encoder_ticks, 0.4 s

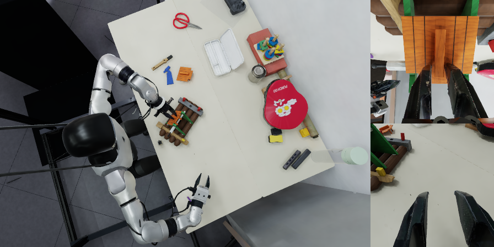R joints -23 -90 52 14 80 -26 51, 294 -250 120, 59 72 -37, 77 -64 0, 29. L joints -70 79 -66 -33 90 -36 -5, 268 53 111, 40 -58 -71, 82 57 0, 15. Camera 240 -160 1040, 7 17 -98, 93 -37 0
1791,1028,2643,2205,2958,1752,2625,29,1256,2945,1294,1677,3077,1637,1995,15

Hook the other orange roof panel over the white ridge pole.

1791,1028,2643,2205,2958,1752,2625,29,1194,2990,1323,1669,3009,1589,2021,15
